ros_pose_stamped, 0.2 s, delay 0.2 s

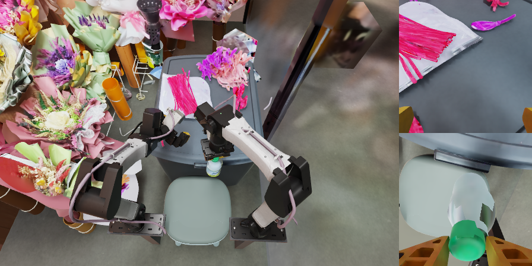R 217 -56 179, 2 2 -100, 26 -96 -1, 29. L 367 100 134, 65 -48 -58, -64 -77 -8, 93. Camera -156 -10 916, 54 2 -84, 4 -100 1
right_pose: {position: {x: 0.2169, y: -0.0562, z: 0.1788}, orientation: {x: -0.991, y: -0.132, z: -0.013, w: 0.009}}
right_gripper: {position: 0.0292}
left_pose: {position: {x: 0.3675, y: 0.0997, z: 0.1341}, orientation: {x: 0.831, y: -0.319, z: 0.440, w: 0.119}}
left_gripper: {position: 0.0929}

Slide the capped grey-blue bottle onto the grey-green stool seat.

right_pose: {position: {x: 0.1687, y: -0.0223, z: 0.1771}, orientation: {x: -0.988, y: -0.156, z: -0.008, w: -0.003}}
right_gripper: {position: 0.0185}
left_pose: {position: {x: 0.3539, y: 0.0999, z: 0.1527}, orientation: {x: 0.817, y: -0.353, z: 0.416, w: 0.187}}
left_gripper: {position: 0.0919}
